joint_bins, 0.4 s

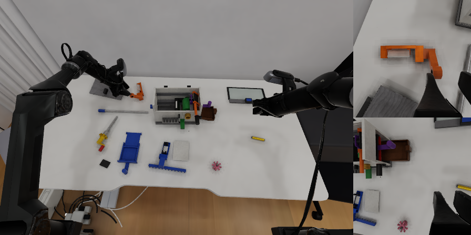R joints -4 98 -51 38 29 -37, 368 -271 205, 37 25 -89, 4 -97 -26, 19. L joints 6 159 -136 -36 68 90, 552 242 86, 15 -51 -85, -96 -28 -1, 36. Camera 22 -2 684, 54 2 -84, 3 -100 0

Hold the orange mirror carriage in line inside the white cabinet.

128 128 128 128 128 128 47 126 144 109 127 132 125 91
